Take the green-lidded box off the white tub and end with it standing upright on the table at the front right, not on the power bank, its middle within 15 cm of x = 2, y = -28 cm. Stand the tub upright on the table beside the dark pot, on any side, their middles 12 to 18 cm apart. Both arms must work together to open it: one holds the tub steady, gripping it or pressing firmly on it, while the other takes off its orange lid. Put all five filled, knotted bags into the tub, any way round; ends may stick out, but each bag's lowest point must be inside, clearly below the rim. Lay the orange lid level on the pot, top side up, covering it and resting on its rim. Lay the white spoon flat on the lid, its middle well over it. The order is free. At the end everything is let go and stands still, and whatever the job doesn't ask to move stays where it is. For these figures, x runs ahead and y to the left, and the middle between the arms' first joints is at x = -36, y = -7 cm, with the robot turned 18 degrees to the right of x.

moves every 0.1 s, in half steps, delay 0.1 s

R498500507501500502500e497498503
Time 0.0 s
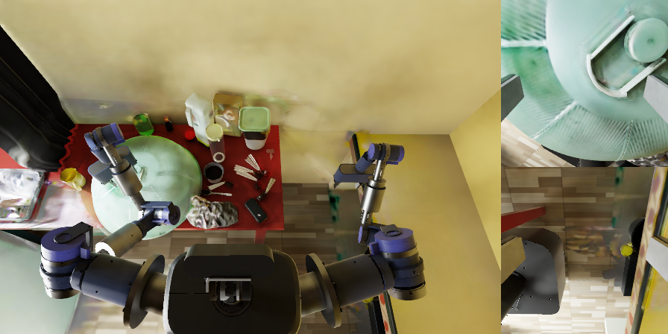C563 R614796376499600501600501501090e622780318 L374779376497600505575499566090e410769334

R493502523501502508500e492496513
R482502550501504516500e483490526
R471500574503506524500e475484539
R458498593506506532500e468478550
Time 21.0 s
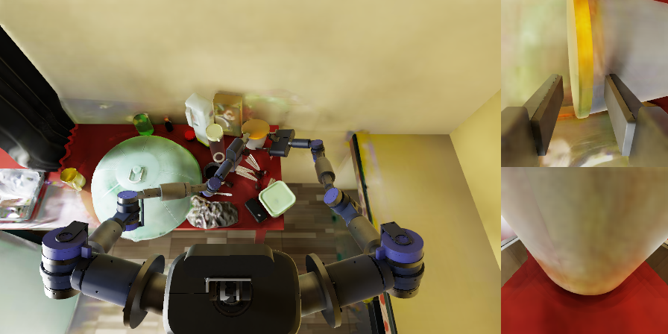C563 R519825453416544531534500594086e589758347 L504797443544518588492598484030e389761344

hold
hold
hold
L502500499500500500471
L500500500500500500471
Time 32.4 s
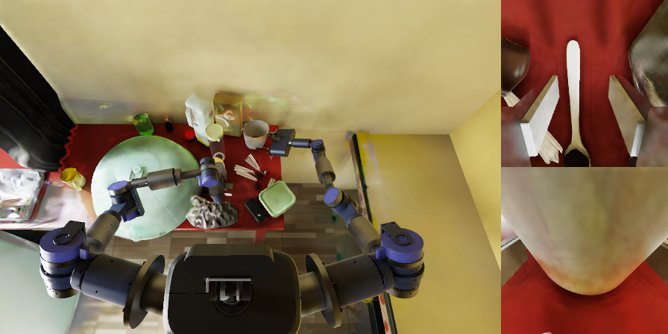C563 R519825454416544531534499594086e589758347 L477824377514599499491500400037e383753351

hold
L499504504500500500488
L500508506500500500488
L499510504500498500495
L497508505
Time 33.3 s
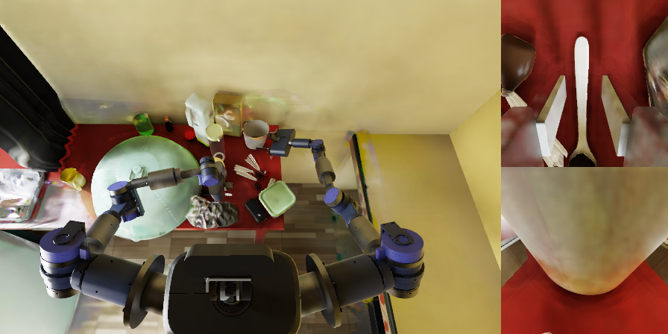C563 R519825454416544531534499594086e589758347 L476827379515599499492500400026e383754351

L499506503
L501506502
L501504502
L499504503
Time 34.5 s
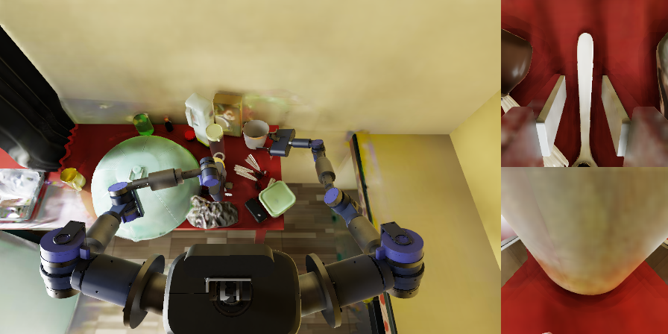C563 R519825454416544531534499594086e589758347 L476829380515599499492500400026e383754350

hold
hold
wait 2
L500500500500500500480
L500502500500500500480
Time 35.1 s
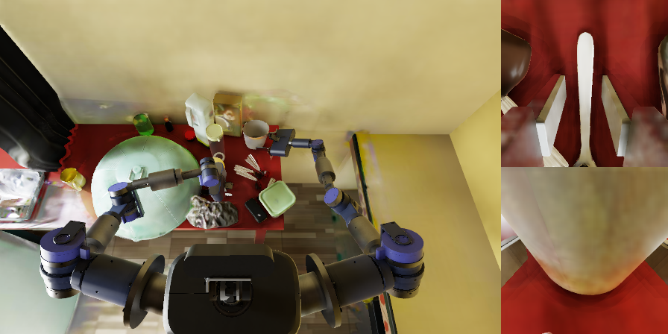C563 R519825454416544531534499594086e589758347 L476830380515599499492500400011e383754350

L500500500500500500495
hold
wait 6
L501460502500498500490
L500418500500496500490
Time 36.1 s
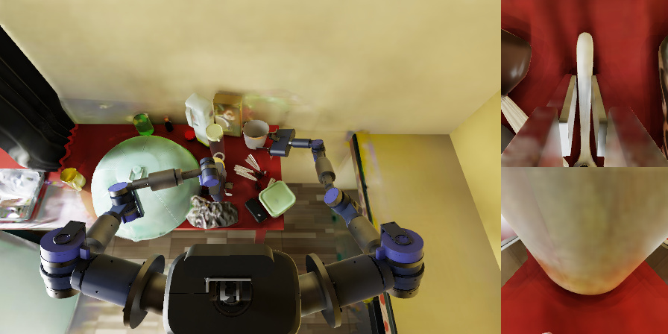C563 R519825454416544531534499594086e589758347 L475828379513599498492499400011e383753351

L503400503502494499491
L501402502500492500491
L501442502
L501484502
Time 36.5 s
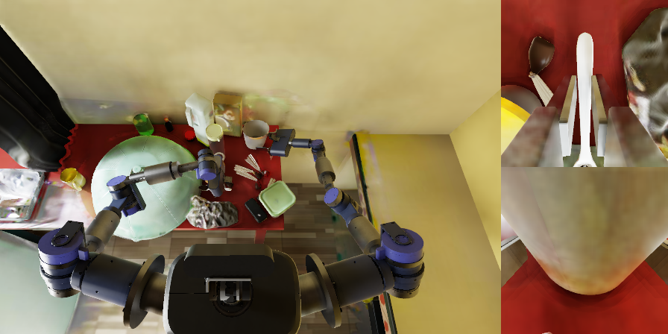C563 R519825454416544531534499594086e589758347 L477809380515599500496500400011e383749354

hold
hold
hold
L499504523e499486509
L492510576500502500491e503454529
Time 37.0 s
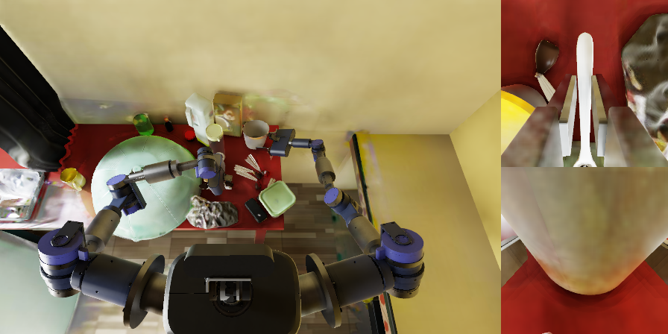C563 R519825454416544531534499594086e589758347 L476811383514599499496499400011e384744357

L484508622e505430542
L482498610502496499491e507438536
L491494551e503470516
L497498511
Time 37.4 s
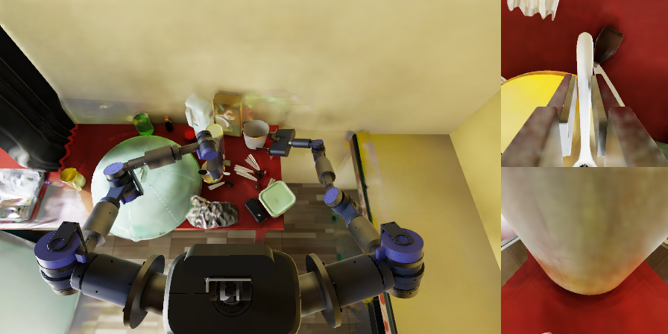C563 R519825454416544531534499594086e589758347 L473811401515599500498500400011e384737362

hold
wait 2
L501502502
L499504503
L499504503
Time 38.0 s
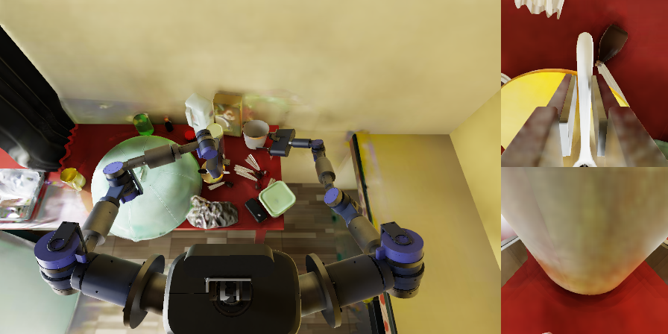C563 R519825454416544531534499594086e589758347 L473811401515599500497501400011e384737362

L499504503
L499506504
L499504504
L501504502
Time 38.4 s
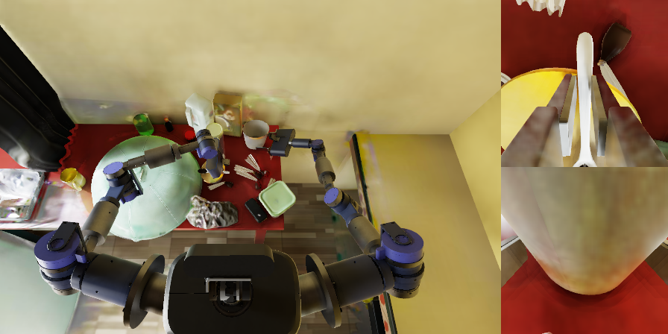C563 R519825454416544531534499594086e589758347 L473812402515599500497500400011e384737362

L501504502
L499504503
L499504503
L499504503
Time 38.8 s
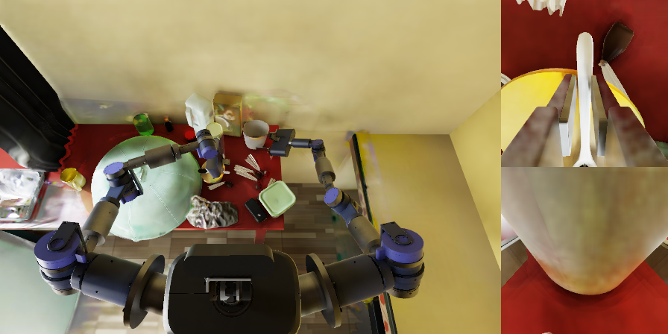C563 R519825454416544531534499594086e589758347 L473813402515599500497500400011e384737362

L499504503
L499504503
L499506503498502501491
L499504503
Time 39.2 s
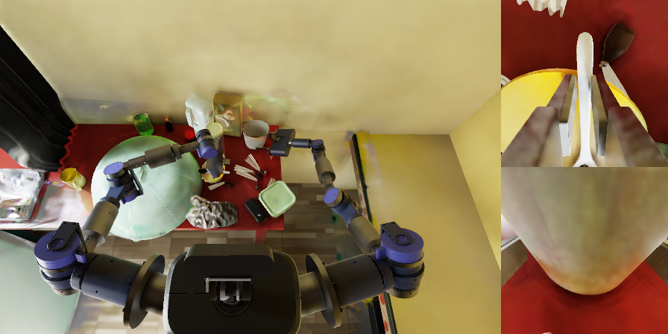C563 R519825454416544531534499594086e589758347 L473813402515599499497499400011e384737362

hold
hold
hold
hold
R500502500500500500514 L500502500500500500521
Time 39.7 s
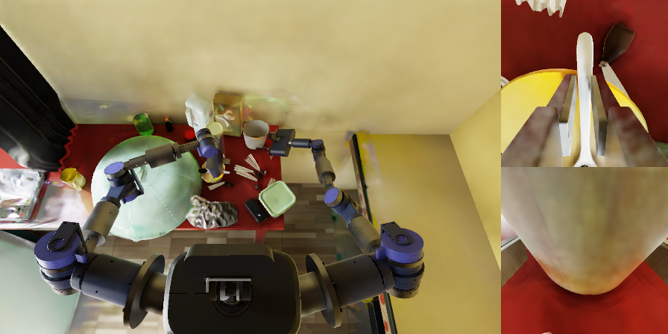C563 R519825454416544531534499594086e589758347 L473813402515599499496499400011e385737362

R500500500500500500505 L500502500500500500521
L498502501500500500511
hold
hold
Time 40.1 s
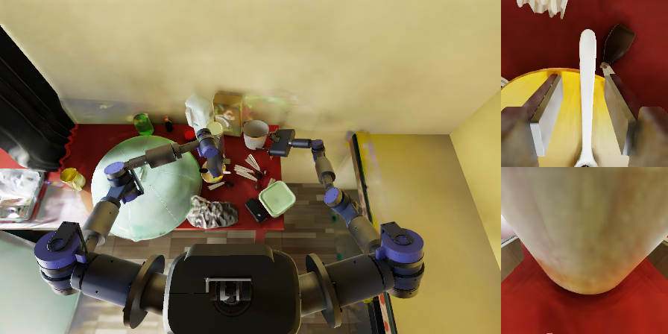C563 R519825453416544531534499594092e589759347 L473813402516599499496500400030e384737362

hold
R528480489 L490474495
R555458481 L482446491
R563454474 L477438488
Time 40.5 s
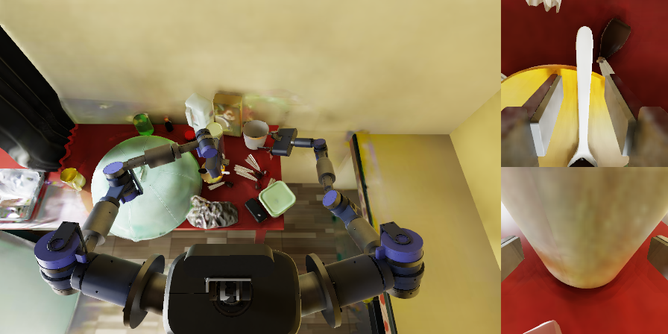C563 R525820452416544531535499594091e588761344 L471809401514599499496499400030e383736362

R562454472 L479434492
R537476484 L488464495
R509496495 L496490501
hold
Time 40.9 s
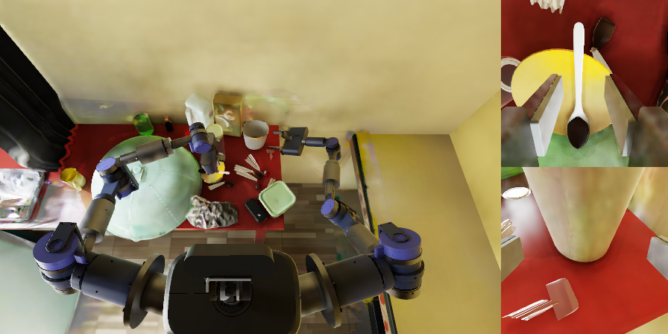C563 R533814449416544532535499594091e587766338 L469800400515599499496500400030e379732364

hold
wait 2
R500496494499500496460 L492492494
R500492485498502494460 L484484490
R497490484498502494473 L480484490
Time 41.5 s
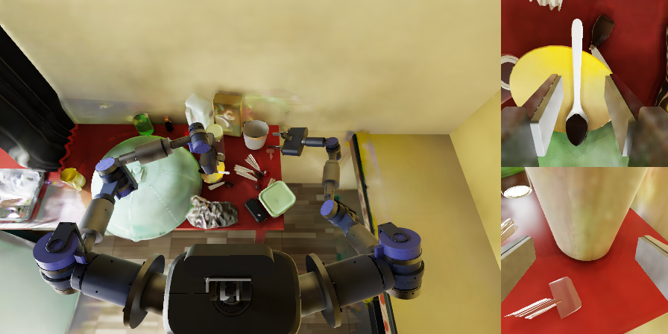C563 R533813447417547532535499594054e585767336 L466798399514599499496500400030e377732363

R496490482496502495490 L481482491
R499490484496502495495 L481482491
R498490482498502494500 L480482490
R496490482498502494500 L478482490
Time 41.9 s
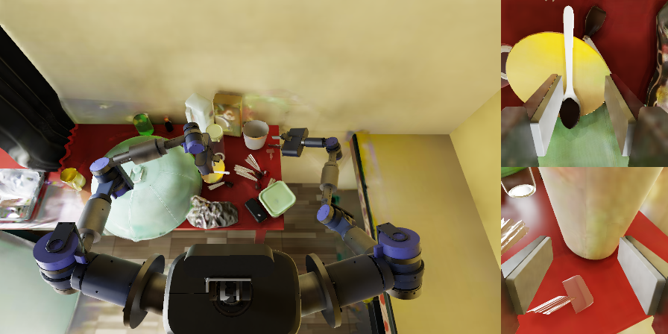C563 R533810444420551532537500593048e582769333 L462795396514599499496500400030e373732363

R496494489 L486490494
R499494490499502496500 L487490493
R500492485498502494500 L484484490
R496490482498502494500 L481482491
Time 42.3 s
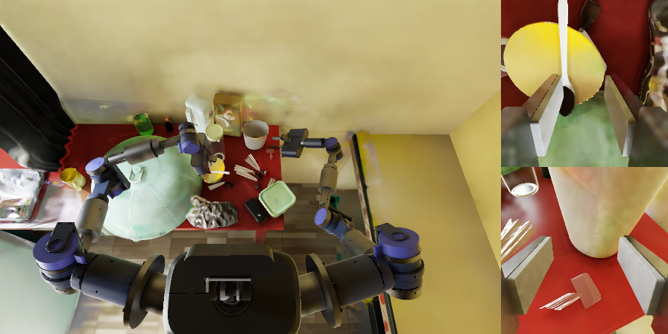C563 R533809441422554533538500592047e580771329 L459792395514599499496500400030e369731363

R497490484496502495500 L481482491
R499490484496502495500 L480482490
R499490484498502494500 L480482490
R497490484498502494500 L481484493
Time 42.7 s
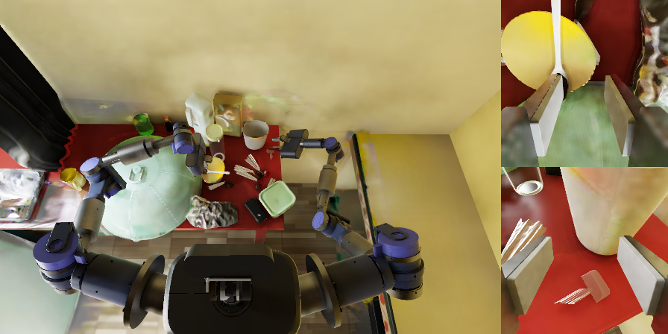C563 R533807438425557533540500592047e578772327 L455789392514599499496499400030e365730362

R498494488 L486488496
R499494490499500496500 L488490495
R499494490499502496500 L487488493
R499494490499502496500 L487488493
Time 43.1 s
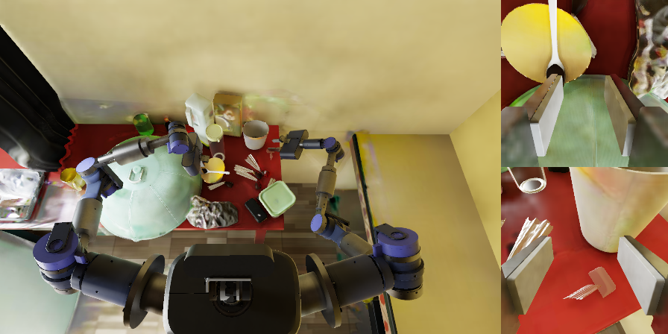C563 R532805436427559533541500591047e577773325 L452787391514599499496499400030e363730362

R499494490 L489490493
R499494492499500496500 L490492495
R499496492e509506495 L491492497
R498496494499502496500e511508494 L491492497
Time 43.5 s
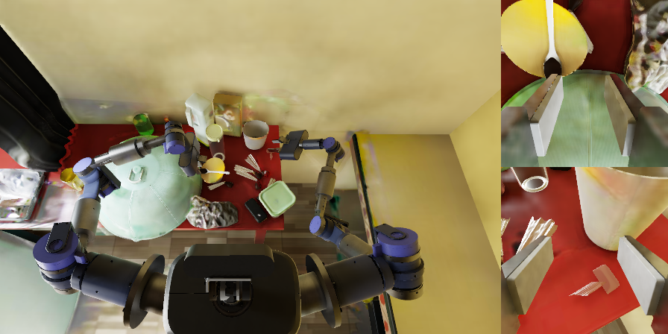C563 R531804433428561532541500591047e576773324 L450784390514599499496499400030e361729361

R500498494 L492492496
R501496496 L493494498
R501496496497500499500 L495496497
R501498496 L495496497
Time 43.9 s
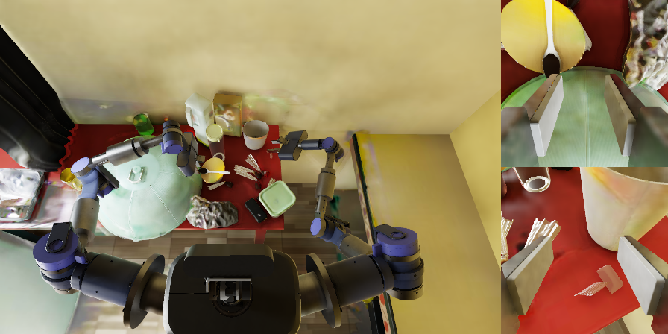C563 R532804432429563532542501591047e577774323 L449783389514599499496499400030e359729361

R499498496 L495494497
R499498496 L495496497
R501498496499502498500 L495496497
L497496499
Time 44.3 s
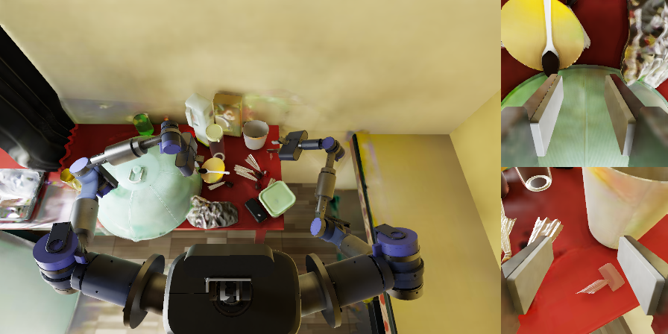C563 R532803432430563533543500590047e577774322 L448782389514599499496499400030e359728361

R499498498e512506498 L497496499
R499498496e512506498 L497498499
R501498496 L496498499
R501498497499500498500 L496496499
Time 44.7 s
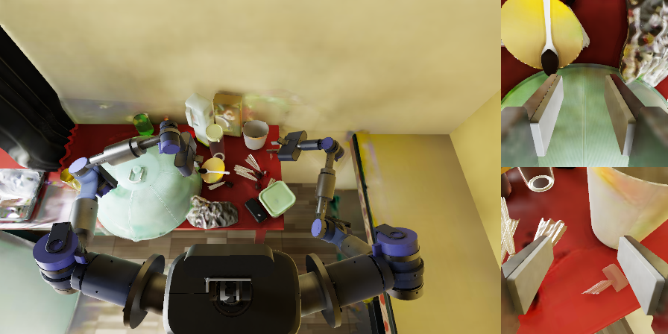C563 R531802431430564532542500591047e577775322 L447782389514599499496499400030e358728361

L497496499
R499498498 L497498499
R499498498 L495498497
R499498496499502498500 L497496497
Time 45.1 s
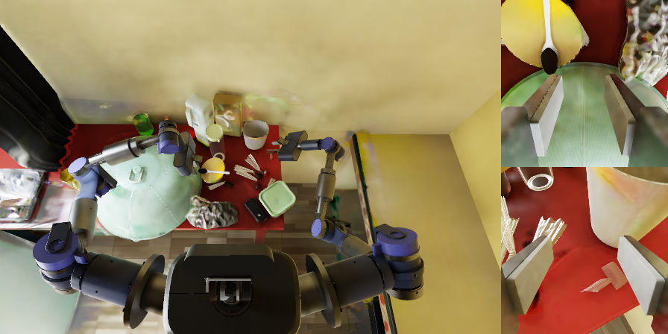C563 R531802431430564532542500591047e577775322 L447781388514599499496500400030e357728361

R501498496 L497496499
Re509504501
Re511502503
hold
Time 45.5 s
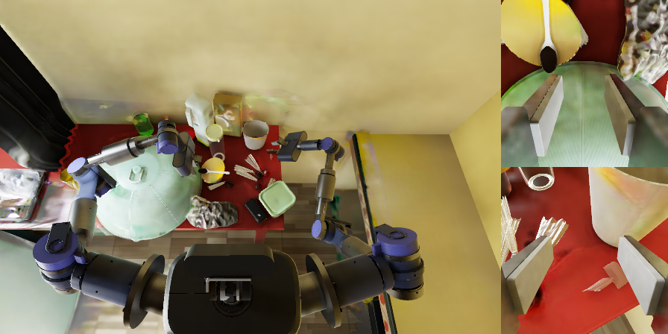C563 R531802430431565533543500590047e578776321 L446781388514599499496499400030e357728361

hold
R490506495497500499500e499502496
R461522477496502493500e496510482
R426542452493504485500e489518459
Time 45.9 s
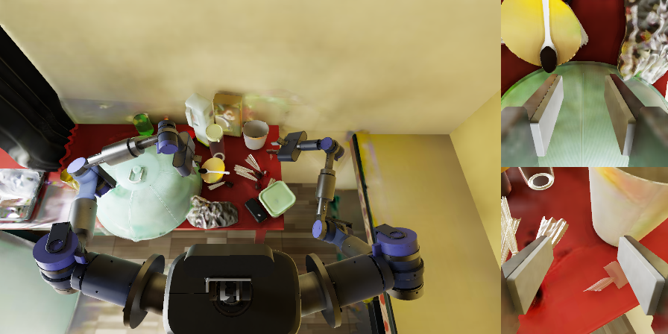C563 R529804429433567533544501590047e578777318 L446781388514599499496499400030e357728361

R396556424490504482500e486524442
R374558401493504483500e486528429
R361554385498504486500e488528422
R360544374499502492500e490524421
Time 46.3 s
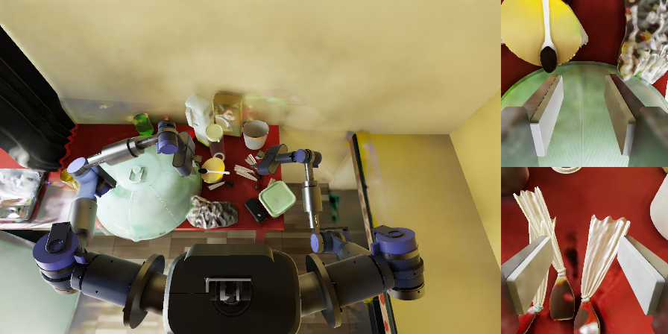C563 R500816407443576532549500587047e575782305 L446781388514599499496499400030e357728361

R373530377e493518431
R398518396e496514447
R437510432e498508467
R474504470e500504485
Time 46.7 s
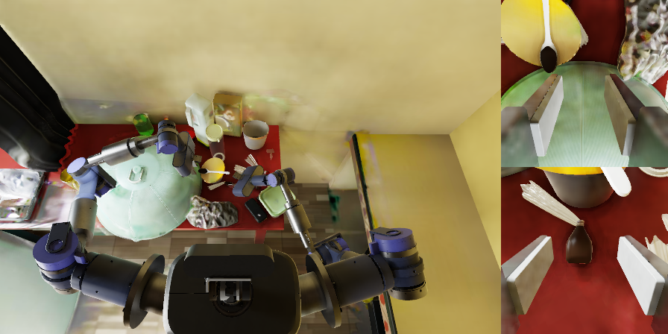C563 R482820389444577531548500588047e574784296 L446781388514599499496499400030e357728361

R496500493
hold
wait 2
R508502504e508502499
R523500512500504500500e521506506
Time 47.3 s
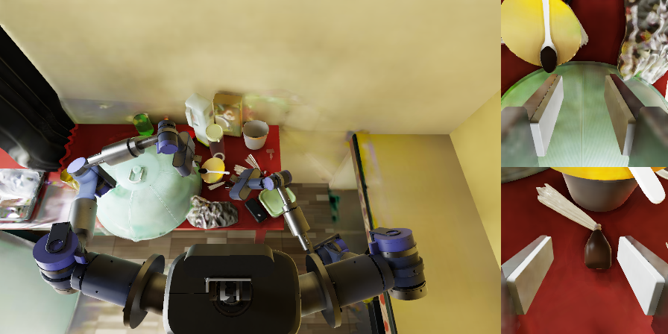C563 R482820388444576531548500588047e574785295 L446781388514599499496499400030e357728361

R528500514e523506507
R518500509e514504504
R504500501
hold
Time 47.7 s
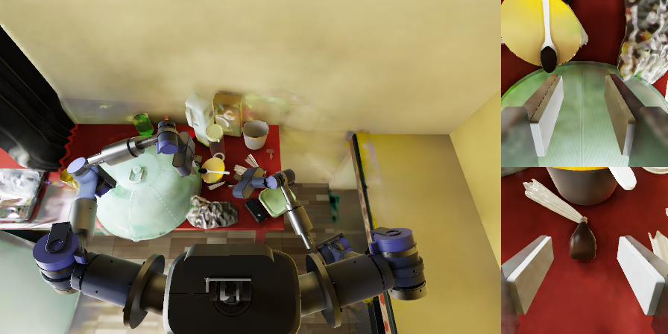C563 R486819391444576533550500587047e577786296 L446781388514599499496499400030e357728361

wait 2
R492518502e511502507
R482552508e526504523
R485562511e531504526
R494532508e517502514
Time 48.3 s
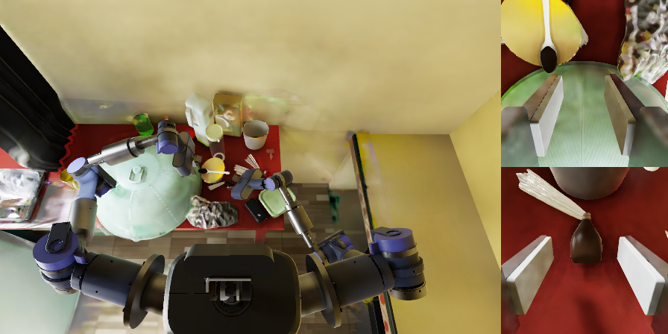C563 R483828391444577532550500587047e580786298 L446781388514599499496499400030e357728361

R499506503
R503510503
R503504501
hold
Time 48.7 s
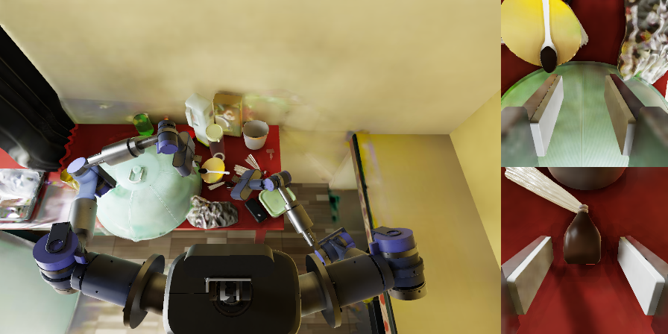C563 R483829392444577532550500587047e581786300 L446781388514599499496499400030e357728361

hold
R500500500500500500460
R500500500500500500460
R500500500500500500471
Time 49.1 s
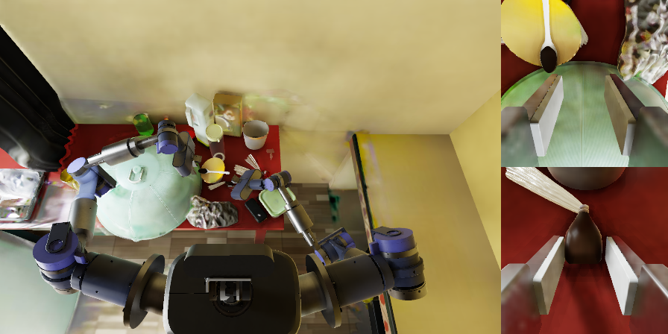C563 R483829392444577532550500587021e581786300 L446781388514599499496499400030e357728361

R500500500500500500481
R500500500500500500481
R498500501500500500481
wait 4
R509474470502498499490
R521448441504496499490
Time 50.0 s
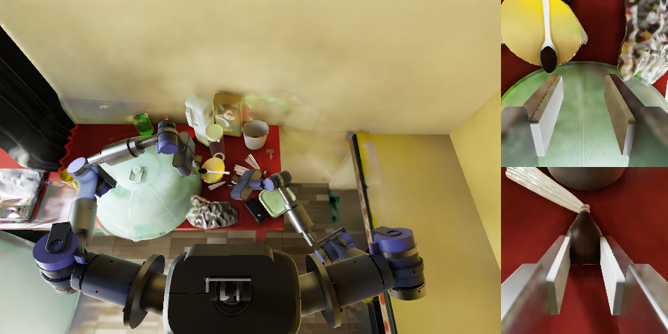C563 R484824388444576533549499587021e582786299 L446781388514599499496499400030e357728361

R516452457508486491490
R506464486512478484490
R502462506515474481490
R504460511515474481490
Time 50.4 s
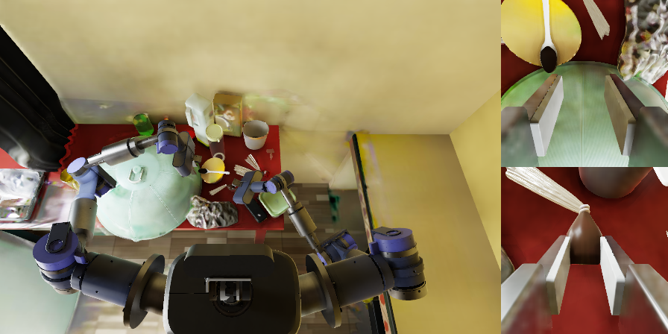C563 R486817384447579531536488593021e584786301 L446781388514599499496499400030e357728361

R508460525515474483490
R510462532515474483490e510478572
R514462546515474483490
R517462553517472480490
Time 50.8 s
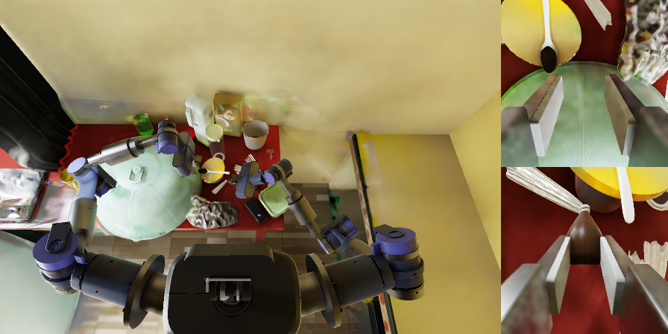C563 R488809390452582530514474595021e585782315 L446781388514599499496499400030e357728361

R518460557517474480490
R518460557515474483490
R518460557515474483490
R518460557515474483490
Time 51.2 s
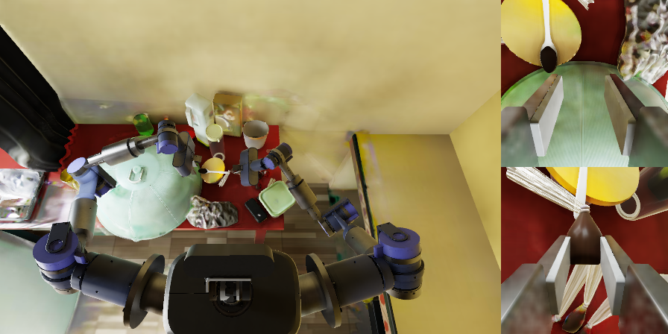C563 R491801402458585531491462592021e585774329 L446781388514599499496499400030e357728361

R518460557515474483490
R520460557515476481490
R518460557515474481490
R518460557515474483490
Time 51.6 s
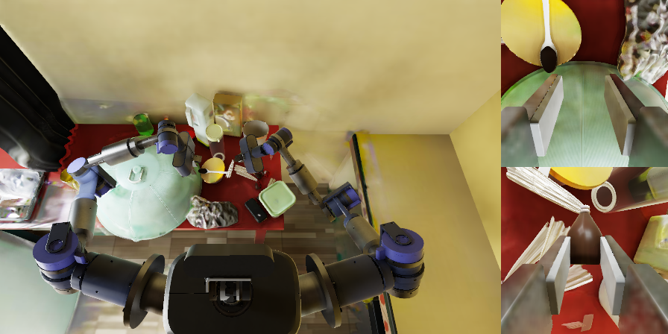C563 R495793414463587533467455583021e586765341 L446781388514599499496499400030e357728361

R518460557515476483490
R517460555515474483490
R518460557515474483490
R518460557515474483490e488464529
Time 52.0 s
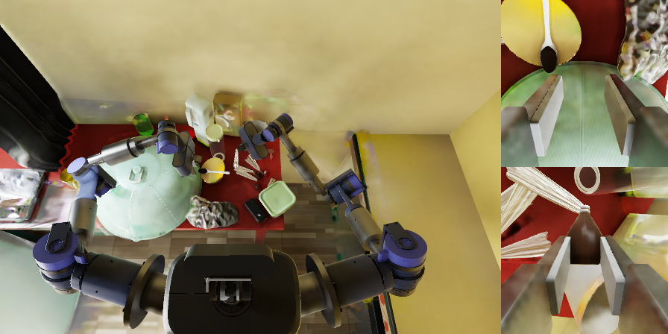C563 R499785425468587536446452569021e586756351 L446781388514599499496499400030e357728361

R518460557515474483490e483466524
R520462557515476481490
R515460554515476481490
R517458555515474483490
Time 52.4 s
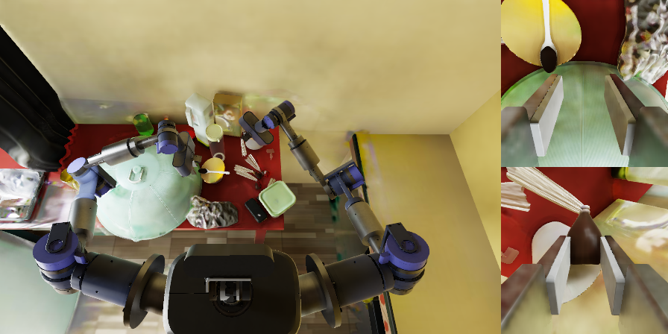C563 R503776438474587541425455548021e585748357 L446781388514599499496499400030e357728361

R518460557515474483490e488470516
R518460557515476483490e483472512
R515462554514476483490
R517458555515474483490
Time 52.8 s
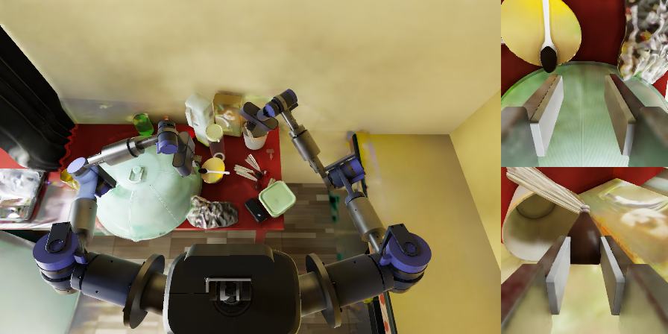C563 R507769449477586545413461530021e583741361 L446781388514599499496499400030e357728361

R517458555515474483490
R518460557515474483490e469480501
R508478533510486491490
R497494505
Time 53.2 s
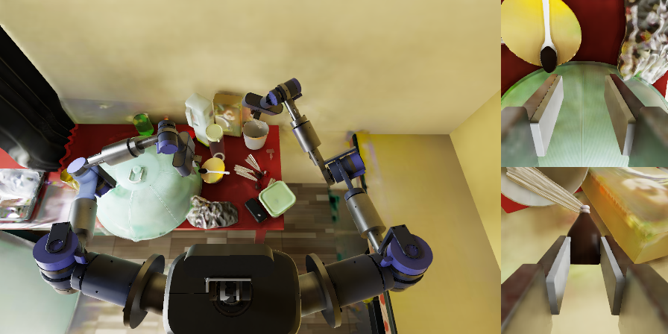C563 R510761459478583551406469511021e581736363 L446781388514599499496499400030e357728361

hold
hold
hold
R499524503e498510494
R496580508e492538475
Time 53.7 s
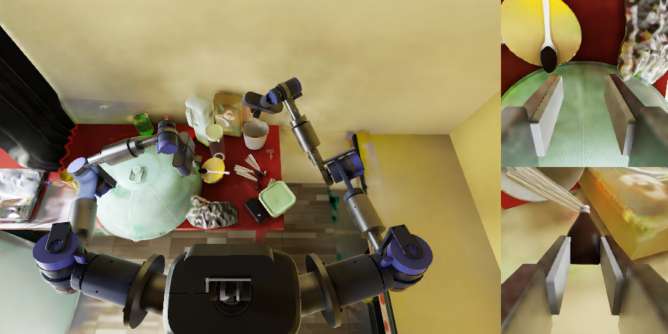C563 R510763459478583551406468511021e580739361 L446781388514599499496499400030e357728361

R496644508499502503490e486566456
R497680499e486580442
R500672487499500498490e486572443
R502620485e491548459
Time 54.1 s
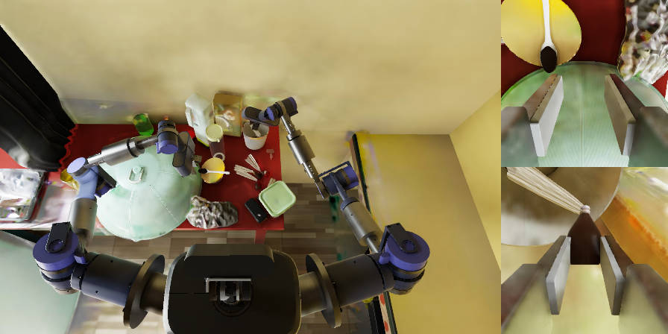C563 R510796460479583551406469512021e578750353 L446781388514599499496499400030e357728361

R501550491e496518482
R499508498
hold
hold
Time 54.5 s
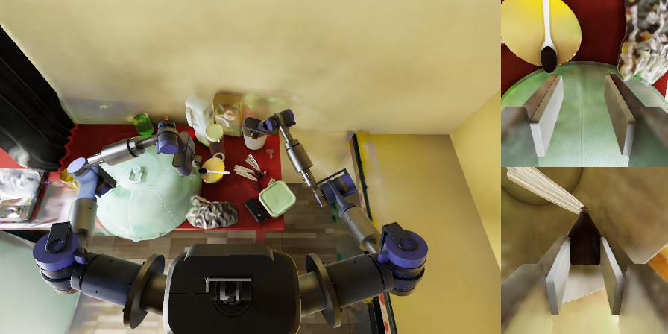C563 R510803459479584551406469512021e577754349 L446781388514599499496499400030e357728361

hold
R500500500500500500529
R500500500500500500529
R500500500500500500518
hold
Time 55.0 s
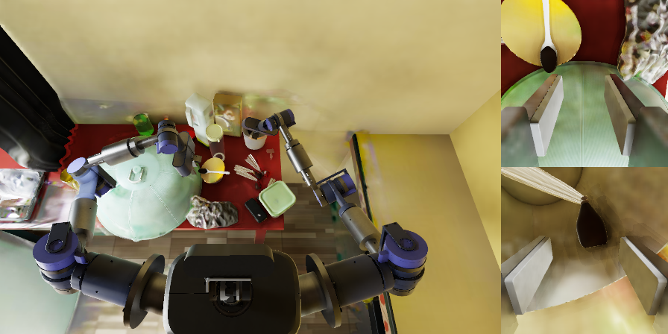C563 R510803459479584551406469512049e577754349 L446781388514599499496499400030e357728361

hold
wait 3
R500456500
R499410498
R492416482495514504500
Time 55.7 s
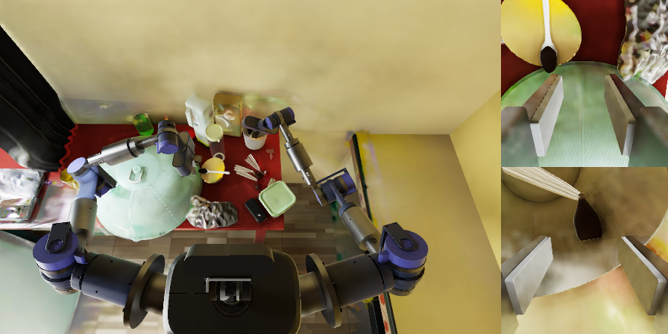C563 R509793458479584551406469511049e576753350 L446781388514599499496499400030e357728361

R486446462489528506500
R481460454489532506500
R478466450487532506500e449488485
R487478473492518502500e463492489
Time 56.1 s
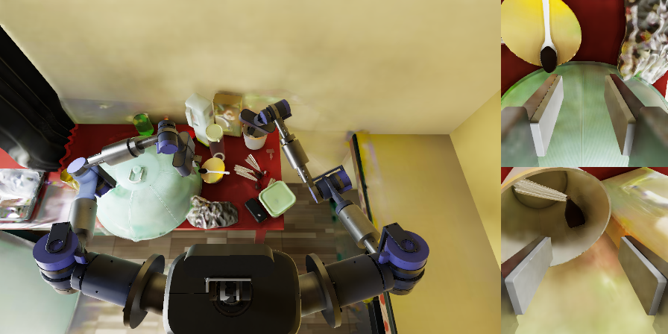C563 R507784450486587547413467536049e571749351 L446781388514599499496499400030e357728361

R493494492
hold
hold
hold
